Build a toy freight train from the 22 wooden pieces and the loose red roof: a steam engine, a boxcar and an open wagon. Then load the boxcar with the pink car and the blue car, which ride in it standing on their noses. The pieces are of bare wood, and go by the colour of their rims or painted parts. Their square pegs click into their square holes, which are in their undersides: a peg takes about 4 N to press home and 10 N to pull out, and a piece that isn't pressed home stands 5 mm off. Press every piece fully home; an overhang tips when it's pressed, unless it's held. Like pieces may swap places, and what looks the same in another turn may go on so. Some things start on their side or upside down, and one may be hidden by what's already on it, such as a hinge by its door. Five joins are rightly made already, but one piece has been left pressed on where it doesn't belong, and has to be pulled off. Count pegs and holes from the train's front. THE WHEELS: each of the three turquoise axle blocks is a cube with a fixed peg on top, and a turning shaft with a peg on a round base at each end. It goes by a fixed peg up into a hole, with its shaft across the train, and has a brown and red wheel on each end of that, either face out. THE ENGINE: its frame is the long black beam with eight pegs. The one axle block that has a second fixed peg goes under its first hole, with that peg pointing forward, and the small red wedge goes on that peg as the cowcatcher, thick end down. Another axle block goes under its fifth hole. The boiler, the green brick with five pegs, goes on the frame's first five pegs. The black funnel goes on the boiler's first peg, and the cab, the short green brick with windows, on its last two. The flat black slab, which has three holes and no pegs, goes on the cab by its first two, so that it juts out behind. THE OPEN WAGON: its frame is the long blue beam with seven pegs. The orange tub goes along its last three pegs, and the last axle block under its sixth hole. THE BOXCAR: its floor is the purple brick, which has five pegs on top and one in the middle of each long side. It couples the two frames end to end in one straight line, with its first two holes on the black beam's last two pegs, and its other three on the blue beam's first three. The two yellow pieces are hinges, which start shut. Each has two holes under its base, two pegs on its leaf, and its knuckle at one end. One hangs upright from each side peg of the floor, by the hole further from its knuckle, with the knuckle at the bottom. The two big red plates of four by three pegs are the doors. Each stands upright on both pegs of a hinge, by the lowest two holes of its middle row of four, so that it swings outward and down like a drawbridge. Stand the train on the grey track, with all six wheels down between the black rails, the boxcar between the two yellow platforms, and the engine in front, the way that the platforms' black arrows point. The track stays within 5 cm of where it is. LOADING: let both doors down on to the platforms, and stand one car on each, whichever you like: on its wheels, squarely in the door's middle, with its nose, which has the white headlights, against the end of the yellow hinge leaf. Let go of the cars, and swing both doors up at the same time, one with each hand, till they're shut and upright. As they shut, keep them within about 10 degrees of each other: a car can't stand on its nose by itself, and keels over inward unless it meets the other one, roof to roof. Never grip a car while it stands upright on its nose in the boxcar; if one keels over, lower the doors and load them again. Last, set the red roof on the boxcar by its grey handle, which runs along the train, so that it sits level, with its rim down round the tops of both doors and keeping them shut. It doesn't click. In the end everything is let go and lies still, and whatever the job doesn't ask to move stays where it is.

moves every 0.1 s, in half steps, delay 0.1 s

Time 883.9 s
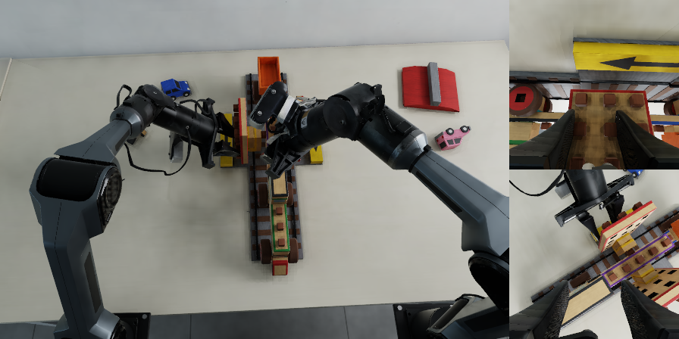C564 R506654338458587524549500587057 L488686358570571503495500600045

L505498498
L505498498
L505498498
L504498497
L504498497
L504500497
L504500497
L504498497
L504498497
L504498497
L501498498
L499496497
L496496498
L495496497
L493496496
L493496496
L492498498
L493498496
L493498496
L495498497
L495498497
L492498498
L493498496
L493498496
L492498498
L492498498
L493498496
L493496496
L493498496
L493498496
L492498498
L492498498
L493498496
L490498497
L488498496
L487498495
L484498496
L484496496
L487496495
L488496494
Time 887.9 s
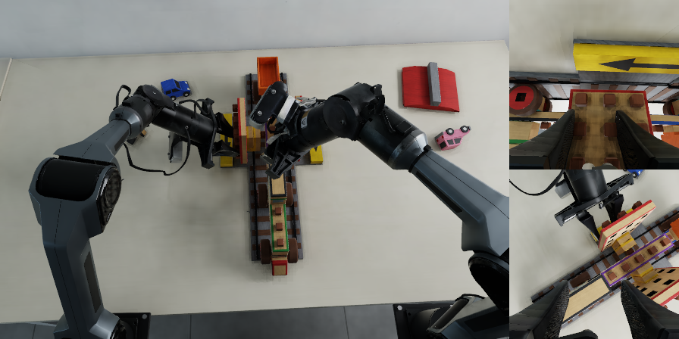C564 R506654338458587524549500587057 L487687358570571503495500600045

L488496496
L488496496
L488496496
L488496496
L488496496
L491496495
L492498498
L493498501
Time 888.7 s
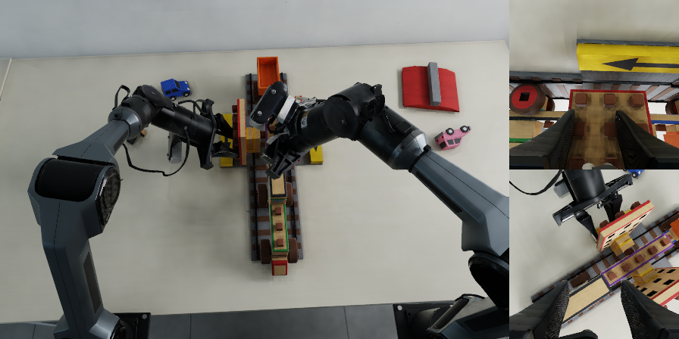C564 R506654338458587524549500587057 L487686357570571502496500600045

L496500500
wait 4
L498500504
L500500504
L503500504
L504500505
L506500505
L507500504
L505500503
L504502505
L504502505
L503502504
L504502505
L504502505
L503502504
L503502504
L504502505
L504502505
L504502505
L503502504
L503502504
L503502504
L503502504
L505502503
L508502502
L508502502
L509502505
L509504505
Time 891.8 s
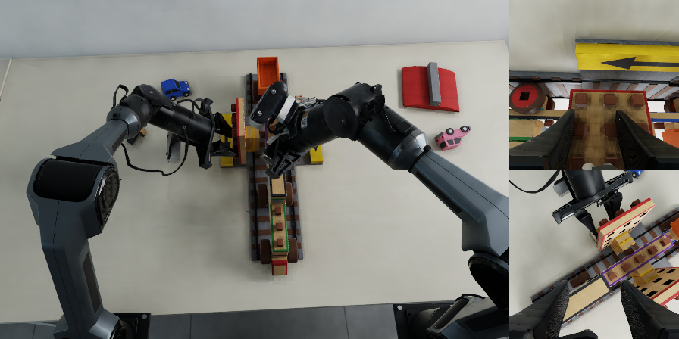C564 R506654338458587524549500587057 L487686357570571503496500600045

L509504505
L510506503
L510506503
L510506503
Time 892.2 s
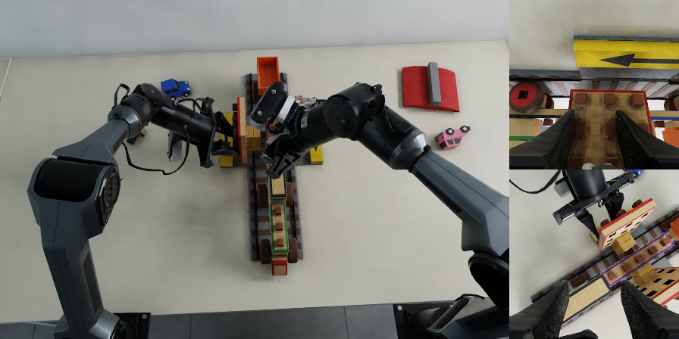C564 R506654338458587524549500587057 L487685357571571503496499600045

L512506502
L512506502
L512506504
L512506502
L512506502
L511506501
L511506501
L511506501
L511506501
L512506502
L511504501
L509504500
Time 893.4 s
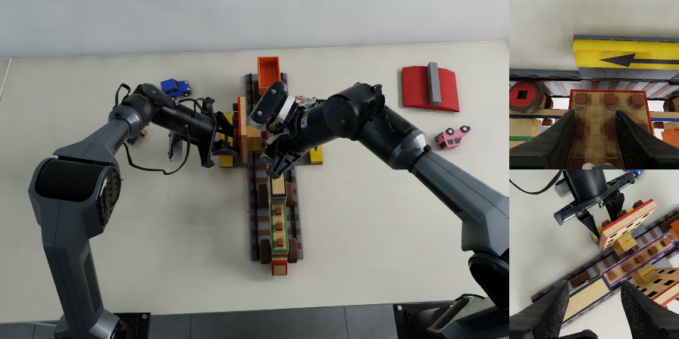C564 R506654338458587524549500587057 L488686358570571503496500600045

L507502499
L509502500
L507502499
L507502499
L509502500
L507502499
L507502499
L509502500
L507502499
L502502501
L496502500500504500490
L496502500
L495502497
L493500496
